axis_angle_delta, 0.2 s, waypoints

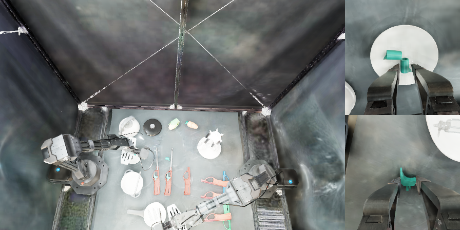R -215 -17 16, 0 1 -100, 89 45 1, 21. L 116 255 21, 0 0 -100, -98 22 0, 17. Camera -206 45 1264, 42 -2 -91, 2 -100 3

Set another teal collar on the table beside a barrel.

right position: 0.0 0.0 0.0; rotation: -0.28 0.36 -0.89 0.1; gripper: 1.2
left position: 0.0 0.0 0.0; rotation: -0.83 -0.54 -0.13 0.1; gripper: 1.6
